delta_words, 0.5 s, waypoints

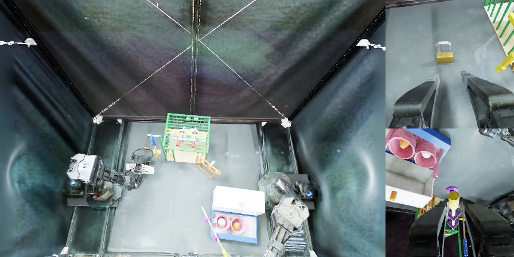R 146 945 -78, -18 91 37, -89 0 -45, 13. L -247 1197 396, 13 50 85, 99 -1 -14, 30. Camera 1234, 2 90 44, 100 -2 0

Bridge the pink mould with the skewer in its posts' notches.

R tipaway 0 close 13 L left 6 down 2 away 2 tipleft 1 open 1
